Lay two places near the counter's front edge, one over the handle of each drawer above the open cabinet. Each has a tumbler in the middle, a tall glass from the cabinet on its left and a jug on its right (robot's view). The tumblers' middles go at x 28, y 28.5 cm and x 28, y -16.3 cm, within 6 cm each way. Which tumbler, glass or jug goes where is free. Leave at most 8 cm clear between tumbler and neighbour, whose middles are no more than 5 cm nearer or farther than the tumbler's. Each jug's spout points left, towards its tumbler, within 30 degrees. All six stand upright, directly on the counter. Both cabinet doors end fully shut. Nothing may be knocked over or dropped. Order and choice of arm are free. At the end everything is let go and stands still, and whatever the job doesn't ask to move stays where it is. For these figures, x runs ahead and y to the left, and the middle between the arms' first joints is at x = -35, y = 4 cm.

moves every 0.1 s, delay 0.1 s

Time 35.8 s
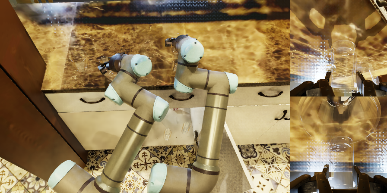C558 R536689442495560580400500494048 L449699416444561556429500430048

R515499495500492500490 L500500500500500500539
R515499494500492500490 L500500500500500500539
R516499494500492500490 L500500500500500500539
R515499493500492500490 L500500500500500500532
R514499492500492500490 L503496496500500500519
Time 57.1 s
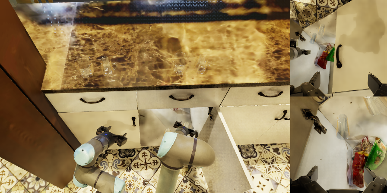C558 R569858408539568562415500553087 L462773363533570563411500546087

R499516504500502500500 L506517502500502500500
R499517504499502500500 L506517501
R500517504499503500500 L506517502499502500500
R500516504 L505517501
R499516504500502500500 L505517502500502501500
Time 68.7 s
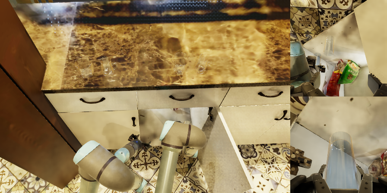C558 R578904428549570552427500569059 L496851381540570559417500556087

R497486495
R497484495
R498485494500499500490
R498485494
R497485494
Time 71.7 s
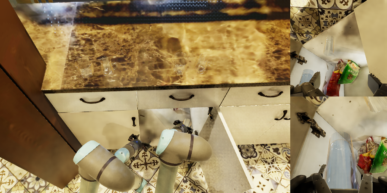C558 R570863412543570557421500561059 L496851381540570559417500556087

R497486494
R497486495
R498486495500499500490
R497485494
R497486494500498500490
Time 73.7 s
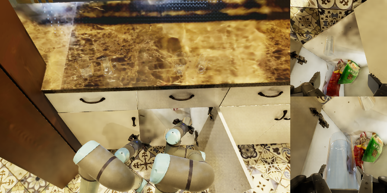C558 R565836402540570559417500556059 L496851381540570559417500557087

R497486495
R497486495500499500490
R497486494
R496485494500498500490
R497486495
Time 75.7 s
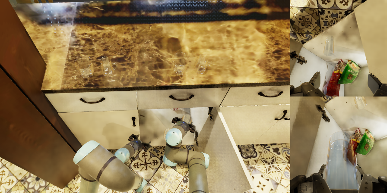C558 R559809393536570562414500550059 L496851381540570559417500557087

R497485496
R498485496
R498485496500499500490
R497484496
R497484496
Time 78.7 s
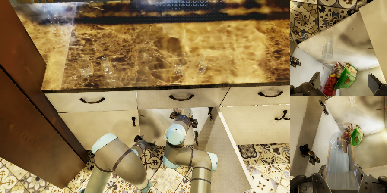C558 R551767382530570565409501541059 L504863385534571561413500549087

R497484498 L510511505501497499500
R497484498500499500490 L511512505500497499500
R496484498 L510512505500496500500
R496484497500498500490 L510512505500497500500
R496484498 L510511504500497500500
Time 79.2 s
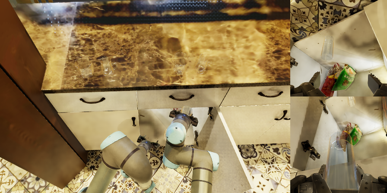C558 R550760381529570565408501540059 L508868388531571564410500544087

R497484498 L511510505500497500500
R497484499501499500490 L512511505500496500500
R497484498 L511512505500496500500
R496484498500498500490 L511512505500496500500
R497484498 L511512505501496500500
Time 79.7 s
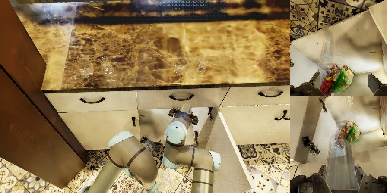C558 R548753380527570566407500538059 L513874390528571565408500539087

R496484498 L511512505501496500500
R497485498500499500490 L510511504500496500500
R496484498 L511510504500496500500
R497484499500498500490 L511511504500496500500
R496484499 L512512505500495500500
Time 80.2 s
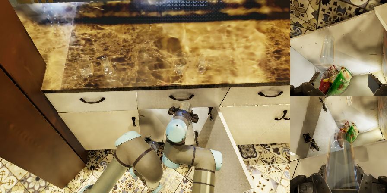C558 R547746378526570566407501536059 L517879392523570567406500533087

R497485499 L511512505500495500500
R496484499500499500490 L511512505500495500500
R497483499 L511512504500496500500
R496484499500498500490 L512511505500496500500
R497485499 L511510504500496500500
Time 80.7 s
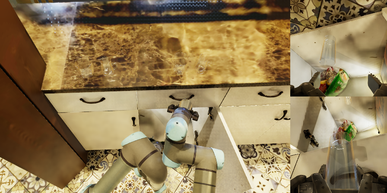C558 R545738378525570567406501535059 L522884394518570569403500526087

R496486500 L511510505501495500500
R497485500500499500490 L511511504500495500500
R496485500500498500490 L512512505500495500500
R496484500 L512511504500495500500
R496484500 L512511504501495500500
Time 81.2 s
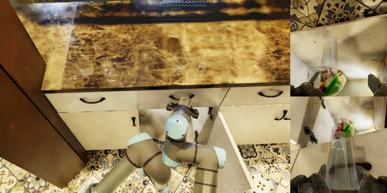C558 R543731377524570568405501532059 L527889397513570570402500518087

R497485501500499500490 L512511504500495500500
R497485500 L511511505500495500500
R497486500500498501490 L511510505500495500500
R498491501 L507507502
R498492501 L507506502500497500500
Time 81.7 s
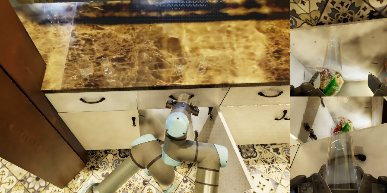C558 R542724376522570568405500531059 L532894399507570571401500510087

R498491501 L507506502500497500500
R497489501500499500490 L509507503500496500500
R497491502 L508507502500497500500
R498492502 L507506502500497500500
R498493501 L506506502
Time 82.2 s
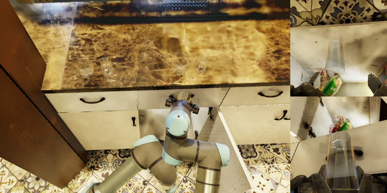C558 R540720376521570569404500529059 L535897400504570571400500505087

R499493501499499500490 L506505502501498500500
R498494501 L506505502500498500500
R499494502 L506504502500497500500
R499496501 L504504502
R499496501 L504503501
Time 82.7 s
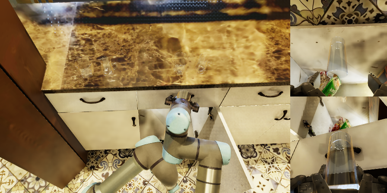C558 R540717376520570568404500529059 L537899401501570571400500501087

R499496501 L504503501500499500500
R499496502 L504502501
R499497502 L504502501500498500500
R499498501500499500490 L503503500
R499498501 L503502500
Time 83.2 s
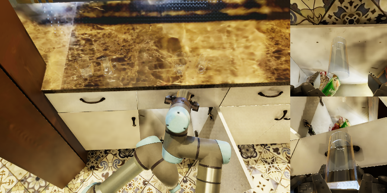C558 R539715376520570568404500528059 L538900401499570571400500499087

R499498501 L502502500501499500500
R500497501 L503502500
R500497501 L503502500
R500498501 L503502501
R499498502 L503502501500499500500
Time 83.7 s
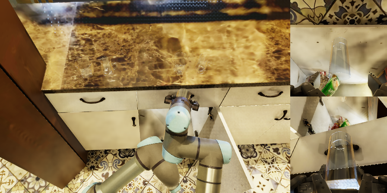C558 R539714376520570569404500528059 L539901402498569572400500498087

R499498502 L503502501
R499497502 L503502500
R500498501 L503502500500499500500
R500498501 L503502500
L502501500
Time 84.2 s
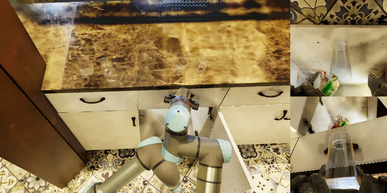C558 R538713376520570569404500528059 L540902402497569572400500496087

hold
hold
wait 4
R498495501500499500490 L500504504
R496489502500498500490 L500508509
R494485503 L500511512
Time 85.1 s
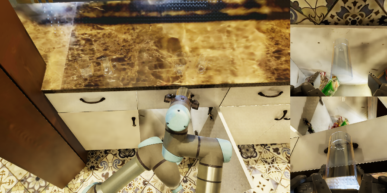C558 R538711377519570569404500527059 L540903403497569572400500496087

R494485504500498500490 L499511512
R494485504 L499511511
R494485503500498500490 L499511512
R494486503 L500510511
R494487504500498500490 L499510511
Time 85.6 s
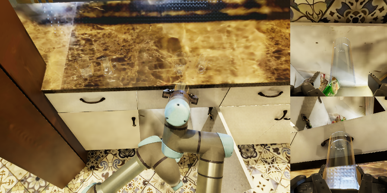C558 R536704378517570569403500525059 L540908408497569572400500496087

R493488506500498500490 L499510511
R492488507500497500490 L499511512
R492488508 L499511512
R492488508500498500490 L499511512
R492488507500498500490 L499510511
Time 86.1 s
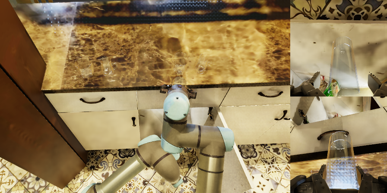C558 R533699381515570570402500521059 L540912413497569572400500496087

R492489508 L499510511
R492490509500498500490 L498510510
R492491510500498500490 L498509509
R492491510500497500490 L499507508
R491492511 L499504505500500500460
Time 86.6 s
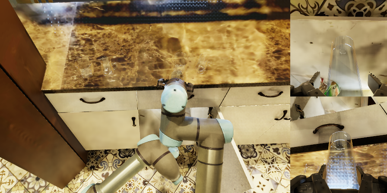C558 R529694385513570570402500518059 L540917417497569572400500496087

R491493511500497500490 L499502502500500500460
R494496507 L499500500500500500460
R495497507 L499500500500500500460
R494497508 L499500500500500500460
R493496510500499500490 L499500500500500500460
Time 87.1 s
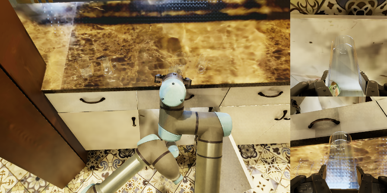C558 R526691389511570571401500515059 L540917418497569572400500496059

R493496509 L499500500500500500460
R494497508500498500490
R494497508
R496498507
R496498506500499500490
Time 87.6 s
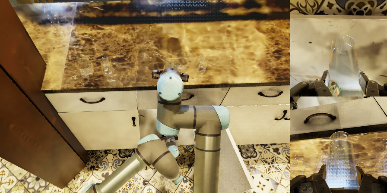C558 R523690393510570571401500514059 L540917418497569572400500496059

R498499503
L500498500
L500496500
L500494500
L501493501
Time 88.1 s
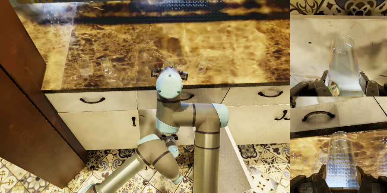C558 R523689395509570571401500513059 L540917418497569572400500496059

L501494501
L501495501
L501495500
L501495500
L501495500
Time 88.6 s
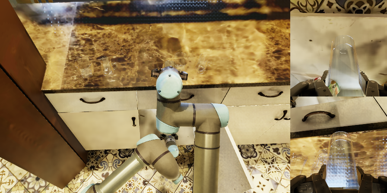C558 R523689395509570571401500513059 L540915418497569572400500496059

L501495501
L501495501
L501495501
L501495500
L501495500
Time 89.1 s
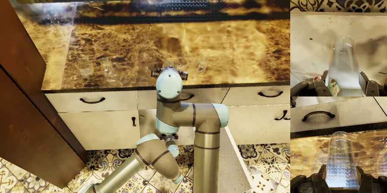C558 R523689395509570571401500513059 L540914418497569572400500496059

L501495500
L502495501
L502495501
L502496501
L501496500
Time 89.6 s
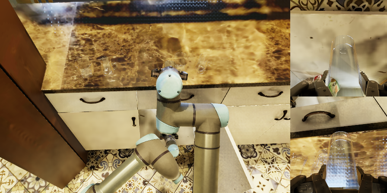C558 R523689395509570571401500513059 L540913418497569572400500496059

L501498500
L501498500
L502498501
L502498501
L502498501
hold
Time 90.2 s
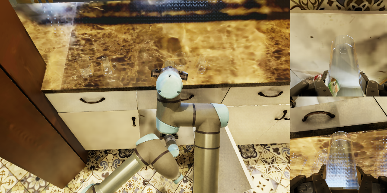C558 R523689395509570571401500513059 L540912418497569572400500496059

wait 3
R497499505500499500490 L498495498
R494499510500498500490 L496490495500502500490
R491497514 L494486493
R491497514500498500490 L494486493499503500490
R492496514500498500490 L494486494500502500490
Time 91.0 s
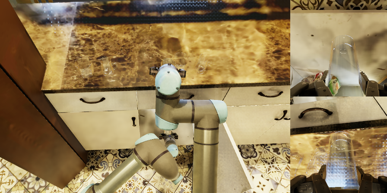C558 R520689398508570571401500511059 L539908417498569572400500498059

R492497514 L494486494500503500490
R492497513500498500490 L494487495
R492499513 L494487495500503500490
R493499513500498499490 L493487495
R492500514500498500490 L493486494500503500490
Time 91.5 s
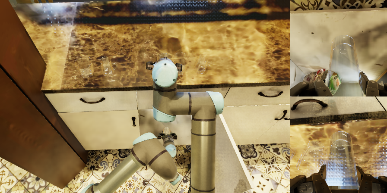C558 R517688404505570571400500508059 L537902414501569572400500502059

R493499515500498500490 L493486494
R492500515500498500490 L494486494499503500490
R492499515 L493486494
R492500514501498500490 L493486494500503500490
R493499513 L493487494
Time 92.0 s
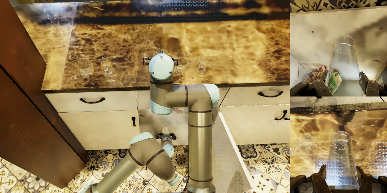C558 R513688411504570571400500505059 L534895411504570572400500506059

R493500513500498500490 L494487495500503500490
R493501514500498500490 L494487495
R493502514 L494487494500503500490
R495506510 L493487494
R497511505 L494486494500503500490
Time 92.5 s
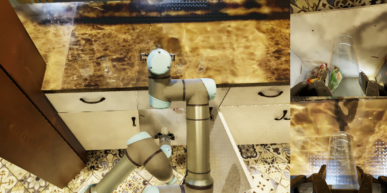C558 R510689417501570571400500502059 L532889409507569572400500509059

R500512501 L494489496
R500507499 L495492496
R501504499 L495491496500501500490
R501504499 L494488495500502500490
R501504499 L494486494500503500490
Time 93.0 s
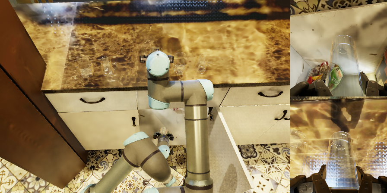C558 R509694418501570571400500502059 L530884407508569572401500512059

R500502499 L493487494
L493487494500502500490
R501498499500499500528 L493487495500502500490
R501498499500499500528 L493486495499503500490
R501498499500500500529 L494486495
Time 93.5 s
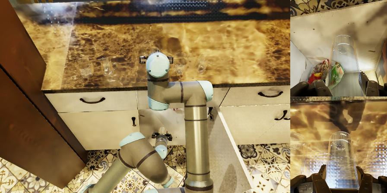C558 R509695418501570571400500501061 L527878404511569571401500516059

R500499499500501500523 L493486494500502500490
R500495495500500500511 L493487494500502500490
R500491491 L493486494500503500490
R500488488 L494487494
R501488488 L493487494500502500490
